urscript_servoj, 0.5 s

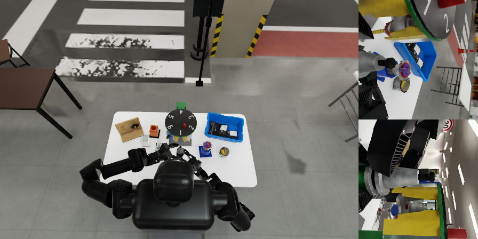R joints 14 -30 32 -104 -15 -17 9, 375 -22 199, 71 70 0, 70 -71 -1, 31. L joints -38 57 -70 -130 54 23 9, 371 -29 243, 44 -79 -43, -87 -49 1, 67. Camera -106 -16 1473, 51 0 -86, 2 -100 1
servoj([0.2399, -0.5234, 0.5628, -1.8170, -0.2561, -0.3002, 0.1549]) # right
rq_move(170) # right
servoj([-0.6710, 0.9983, -1.2150, -2.2775, 0.9371, 0.3963, 0.1634]) # left
rq_move(73) # left

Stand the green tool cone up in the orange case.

rq_move(208) # right
servoj([-0.6746, 0.9803, -1.2186, -2.2644, 0.9332, 0.4028, 0.1658]) # left
rq_move(159) # left
